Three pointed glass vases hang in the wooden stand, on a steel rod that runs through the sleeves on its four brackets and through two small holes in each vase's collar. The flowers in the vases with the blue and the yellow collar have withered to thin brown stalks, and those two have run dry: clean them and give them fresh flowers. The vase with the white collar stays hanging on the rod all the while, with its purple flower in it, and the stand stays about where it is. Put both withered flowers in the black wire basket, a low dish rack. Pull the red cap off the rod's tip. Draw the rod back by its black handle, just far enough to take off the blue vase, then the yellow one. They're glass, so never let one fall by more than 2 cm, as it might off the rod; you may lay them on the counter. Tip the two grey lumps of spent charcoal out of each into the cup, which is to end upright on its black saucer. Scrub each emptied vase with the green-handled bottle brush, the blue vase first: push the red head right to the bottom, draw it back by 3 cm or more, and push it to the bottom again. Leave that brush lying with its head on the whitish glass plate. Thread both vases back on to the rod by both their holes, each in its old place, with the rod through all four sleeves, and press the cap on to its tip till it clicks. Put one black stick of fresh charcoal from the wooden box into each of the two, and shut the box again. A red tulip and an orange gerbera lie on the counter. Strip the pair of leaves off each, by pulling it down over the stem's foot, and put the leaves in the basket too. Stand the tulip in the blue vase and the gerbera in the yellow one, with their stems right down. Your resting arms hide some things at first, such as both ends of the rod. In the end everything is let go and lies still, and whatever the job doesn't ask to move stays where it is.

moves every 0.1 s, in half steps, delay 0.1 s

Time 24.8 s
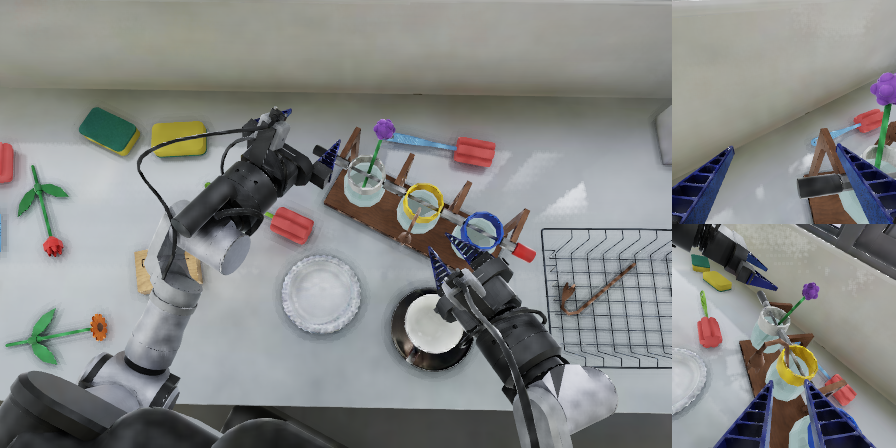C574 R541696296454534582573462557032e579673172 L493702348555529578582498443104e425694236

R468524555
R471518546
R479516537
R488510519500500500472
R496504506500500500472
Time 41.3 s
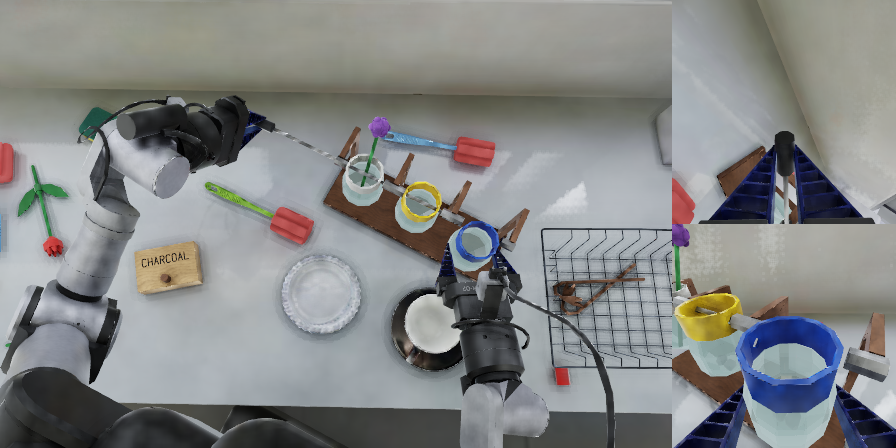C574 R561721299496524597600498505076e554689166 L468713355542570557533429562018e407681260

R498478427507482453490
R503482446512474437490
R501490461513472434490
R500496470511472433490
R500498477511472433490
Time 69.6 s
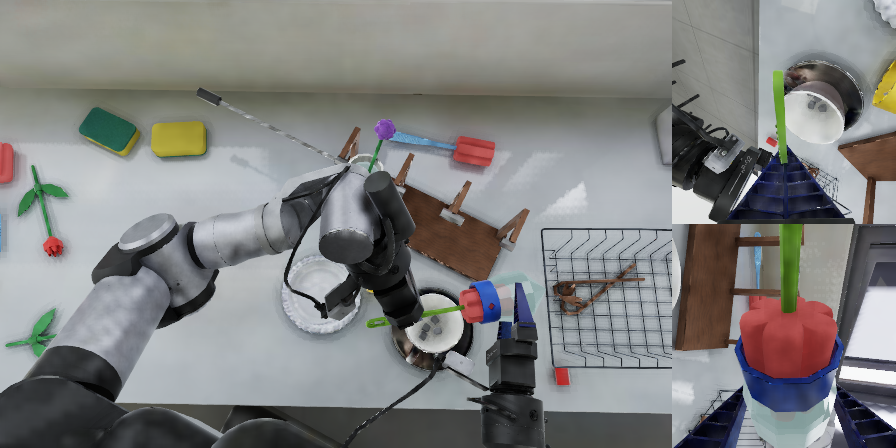C574 R574708277506517598496402517076e554681143 L536712264538583458486550586000e445670279

R501496502 L551500514
R501496502 L529502511
R501496502 L513500506
R501494502 L506498504
R501496502 L505498502e498490507
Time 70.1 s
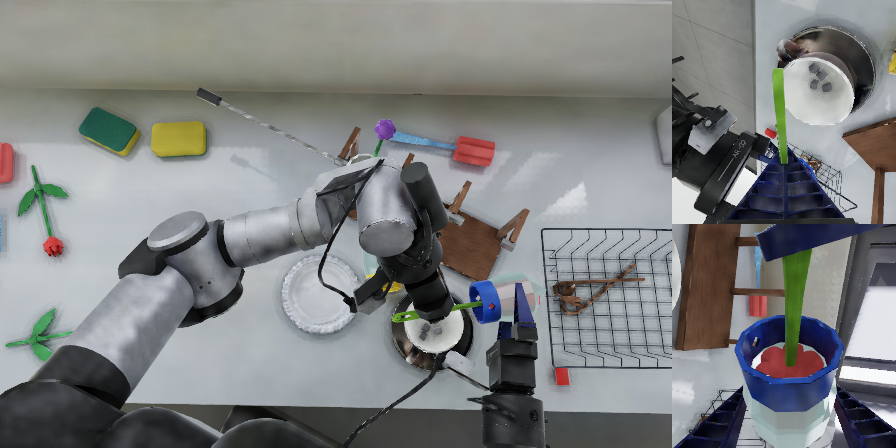C574 R574708277506517598496402517076e554681143 L547711266538583458486550586000e455666278

R501496502 L478498497e470502512
L447500493
L418502484
L405500478
L402498479
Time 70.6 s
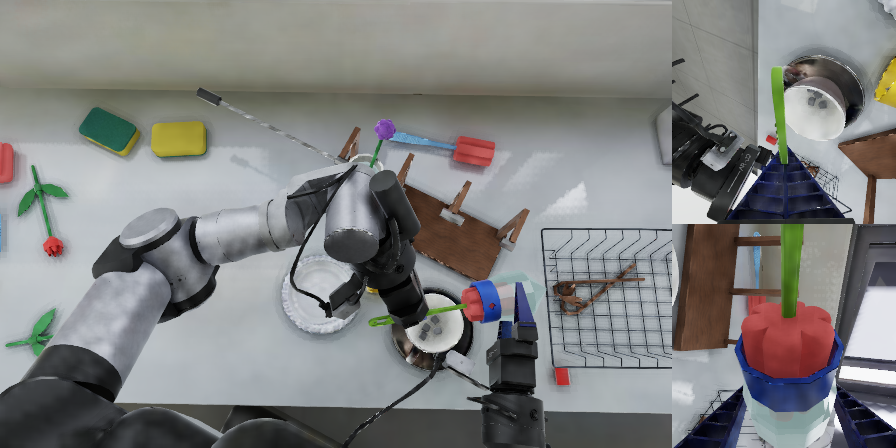C574 R574708277506517598496401517076e554681143 L535711264538583459485549586000e444668280

L401498477
L418498484
L438498486
L468498494
L491500499
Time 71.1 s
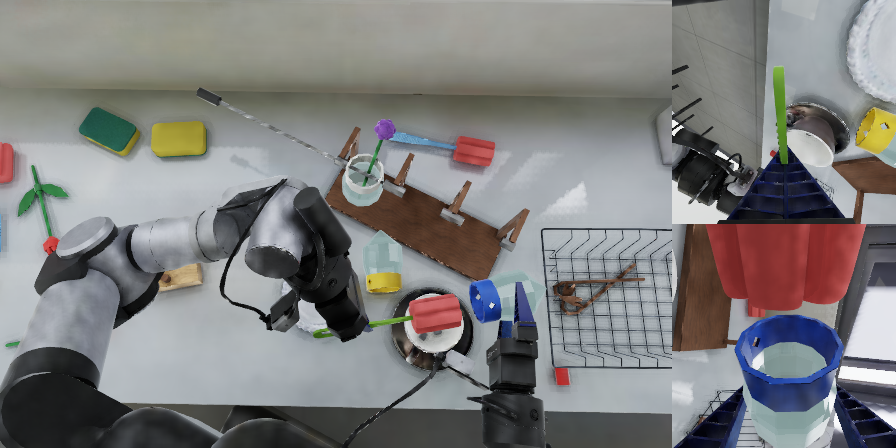C574 R574708277506516598496401517076e555680143 L515711259538583459486549586000e424671278

hold
hold
R489506474488488489490 L468498507
R480510448477478476490 L437498513
R472520425467468465490 L402502521
R470526413460460459490 L379502523
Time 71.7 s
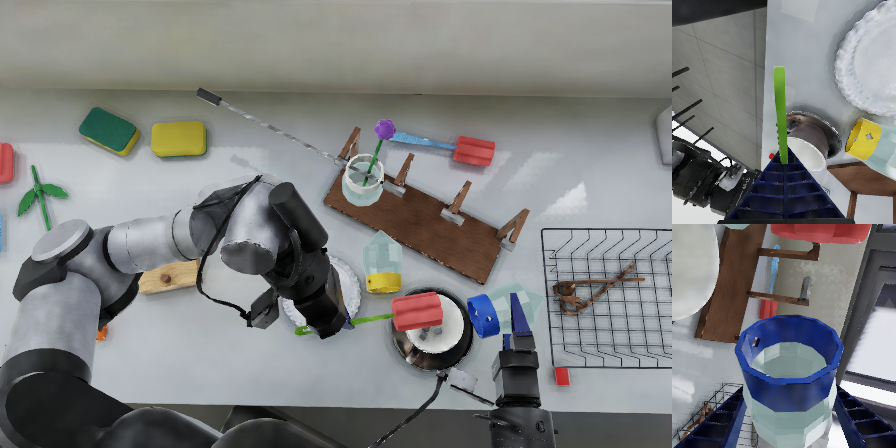C574 R572709270498528596482405527076e563671139 L505711261538583458486550586000e414670276

R482532424457456456490 L369502526502498499500
R494536439458458457490 L369500524
R507538453457458456490 L371502524
R512540460457458456490 L373502525499498498500
R519540468459458455490 L400502522
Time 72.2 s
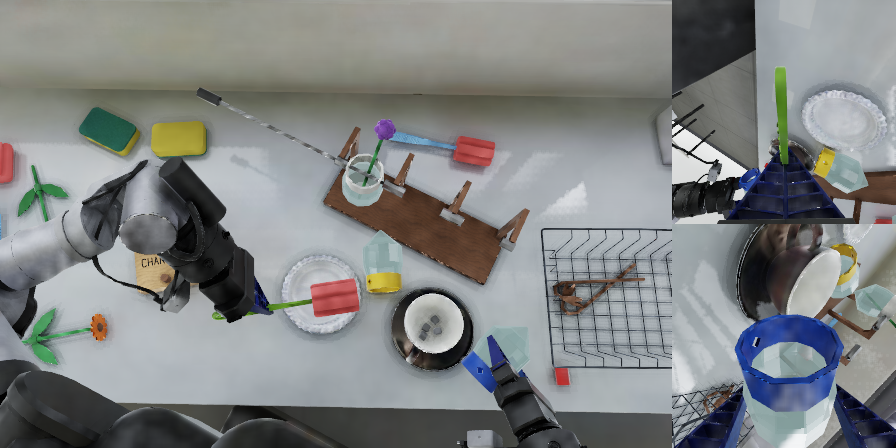C574 R570718253484567573434438542076e587641142 L472711267539582458488549586000e386660266

R523542469457458456490 L424502518
R528542471457458456490 L461500509
R529542473460458457490 L487502505e497504492
R523544479467466465490 Le503508497
R518546485472472469490
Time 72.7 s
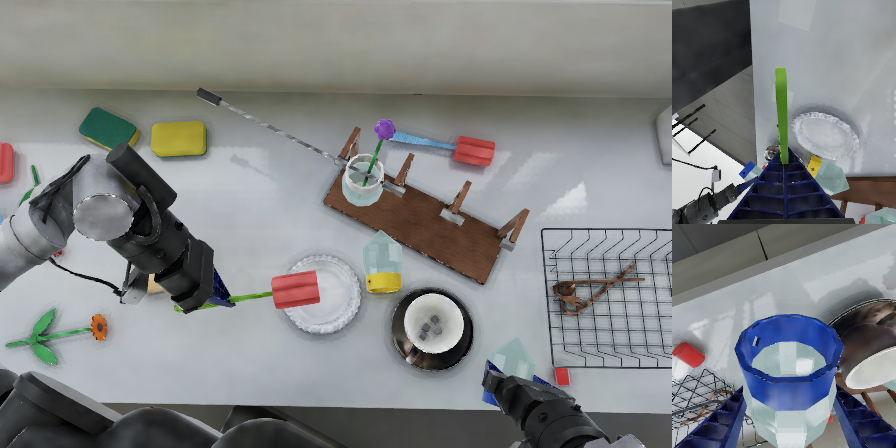C574 R576730245495593536404486524076e597631160 L459711269540582458487550586000e377655258

R511550490483484481490
R504550494490492491490
R504550492494498496490
R503548497
R501530496498502501519
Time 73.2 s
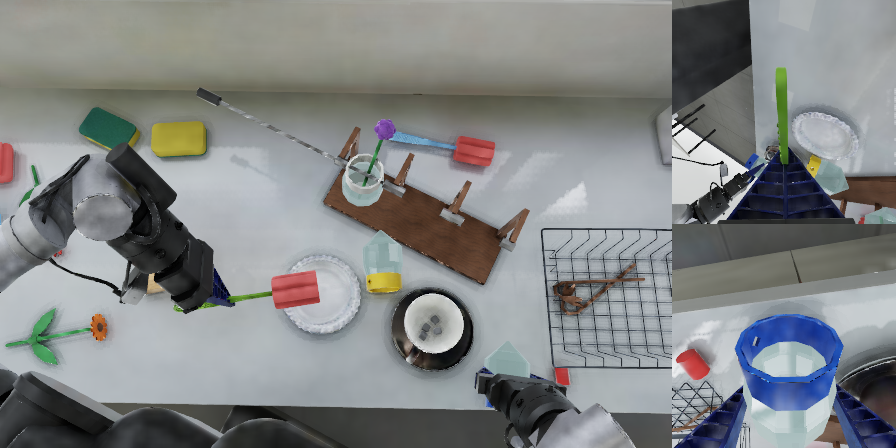C574 R578740244504597526401501513076e596641167 L459711270540582459487550586000e377656258

R500512494498500501519
R501504497498500501515
R501504496
R503504497
R501504496
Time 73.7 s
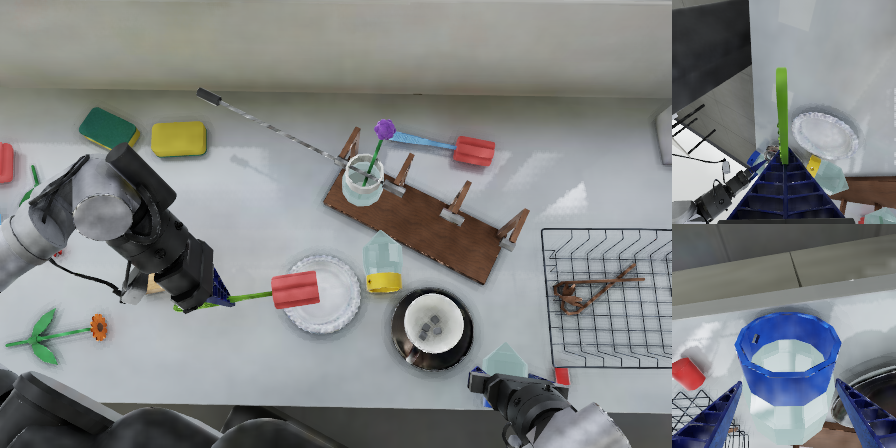C574 R578743243504597525401501513094e596643167 L459711270540582459487550586000e377656258

R501504496
R501504496
R501504496
R501504496
R501504496
R501504497
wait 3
R497474492
R497446484
R487408498502496499500
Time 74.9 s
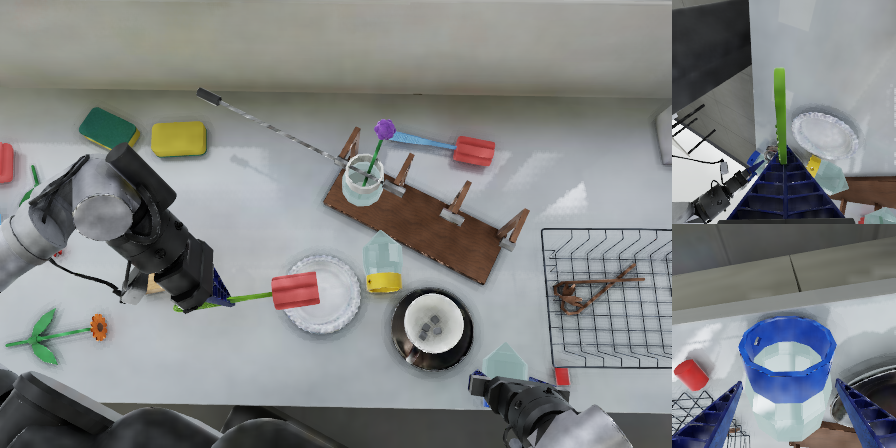C574 R578741242504597524401500514094e596641167 L459711270540582459487550586000e377656258

R472386512502494499500
R446408551504492499500
R425438577504490499500
R408470593505488502500
R411492597504490501500
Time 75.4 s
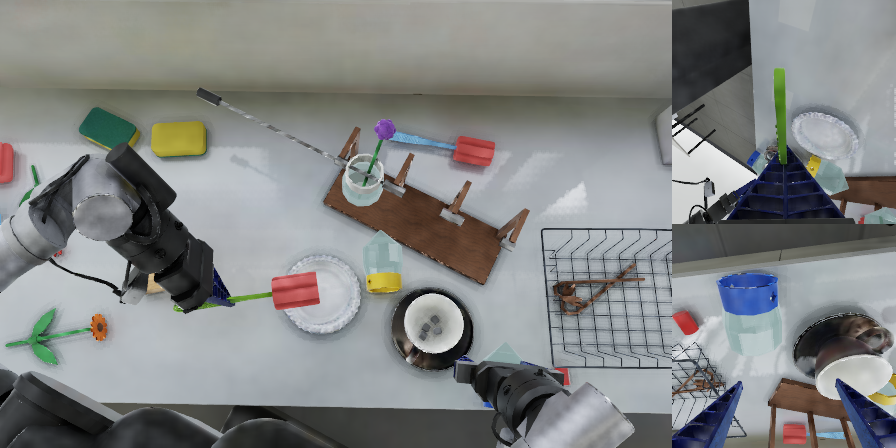C574 R565721251503597525400501508094e597637175 L459711270540582459487550586000e377656258

R409512591500492500500
R411516592500492500500
R413520591500492500500e451526616
R414522589500494500500e446508612
R416522588502494499500
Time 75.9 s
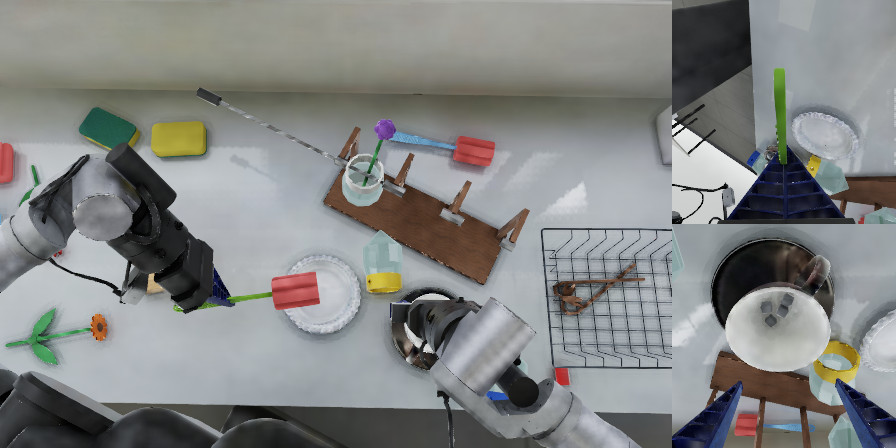C574 R541725275500597525400500501094e587652204 L459711270540582459487550586000e377656258

R416522588502494499500
R437516568e443492573
R456510551500496500500e460480554
R484506527
R496502508
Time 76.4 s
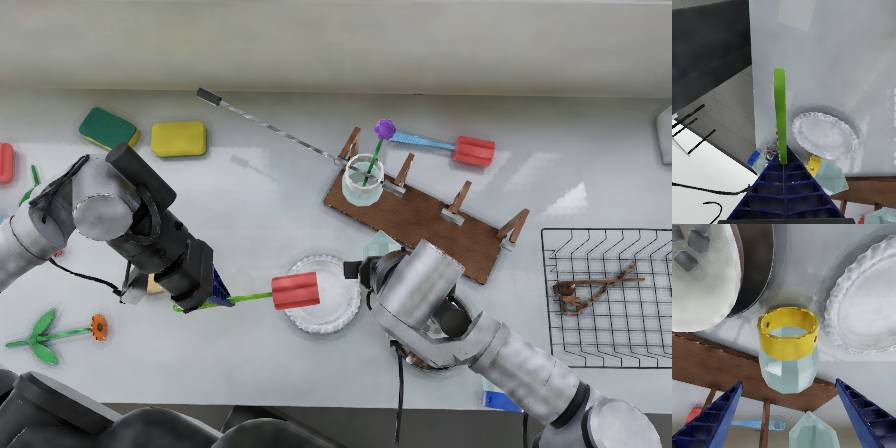C574 R524729292499597526400500496094e573653224 L459711270540582459487550586000e377656258

hold
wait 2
R501518508
R501538515
R500554513
R500558513
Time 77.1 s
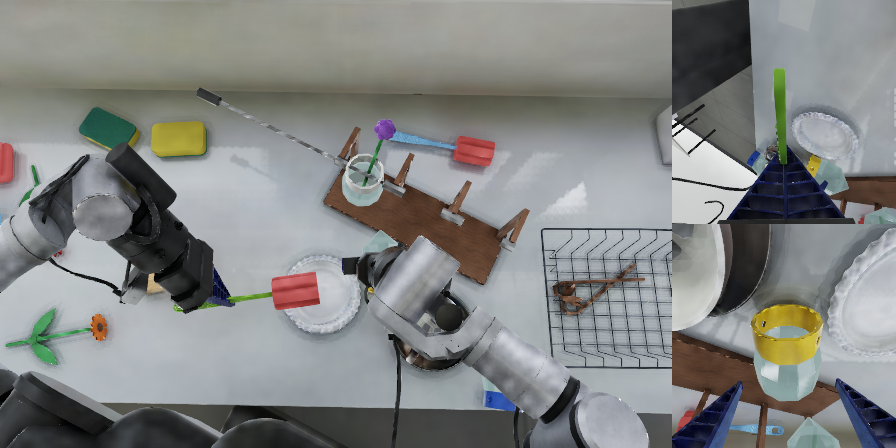C574 R524734295499596526400500496094e570654225 L459711270540582459487550586000e377656258

R499550511
R499540509e483510506
R499522504500500500460
R500506500500500500460
R497500503500500500460
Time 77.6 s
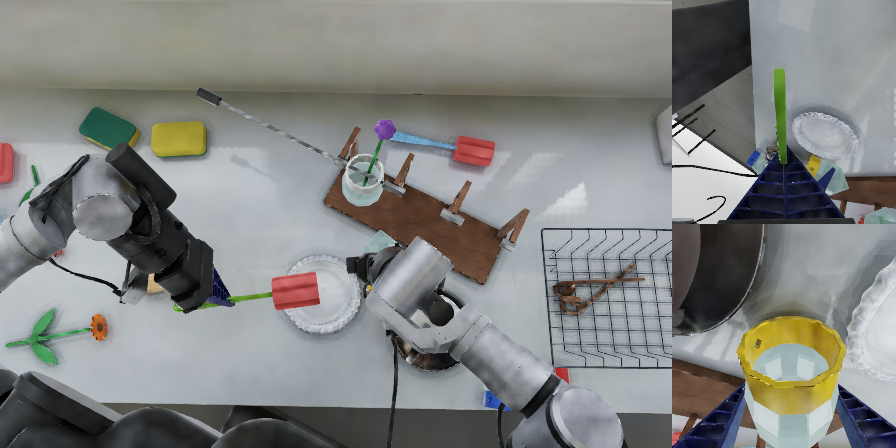C574 R525744297499597526400500496078e567658226 L459711270540582459487550586000e377656258

R499500503500500500460
R498498501500500500460
R498498501500500500460
hold
R498466501
R500434500
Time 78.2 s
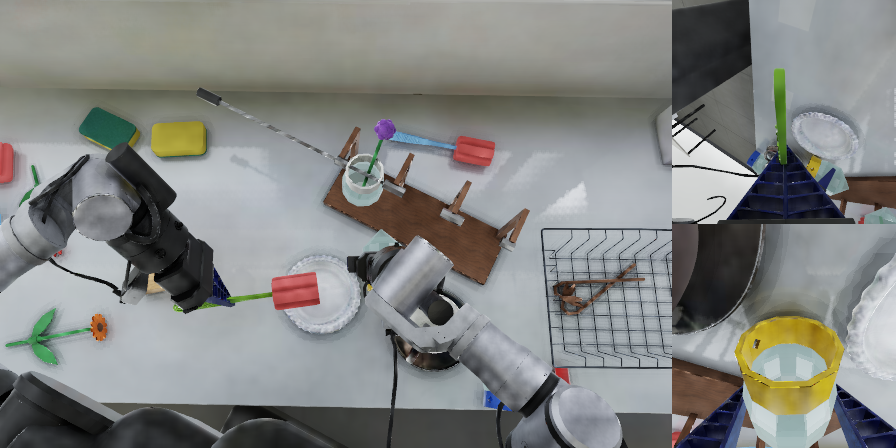C574 R525743296499597525400500496076e569657224 L459711270540582459487550586000e377656258

R523400498519512523490
R548386486532522544490
R570406469535530553490
R557420470540534560490
R563444468539542556490
